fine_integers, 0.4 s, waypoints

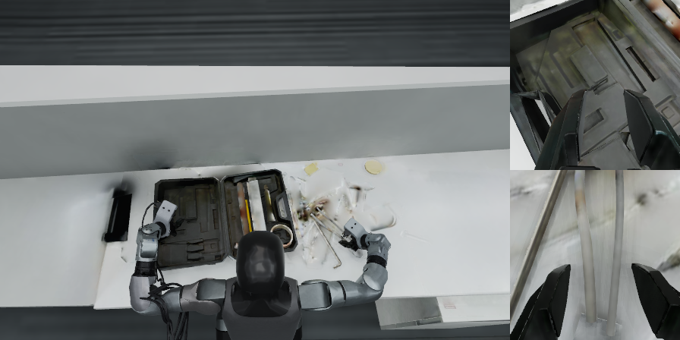R 257 -336 19, 38 41 -83, 71 -70 -1, 52. L 269 297 147, 64 -32 -69, -44 -90 1, 31. Camera -117 32 1144, 51 0 -86, 2 -100 2
25706,-33569,1948,-25820,-10747,-7779,5220,26866,29750,14698,26648,-6039,11289,3134

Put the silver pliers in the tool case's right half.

25362,-34409,1283,-26098,-10634,-7666,5236,26851,29723,14693,26636,-6041,11285,3020
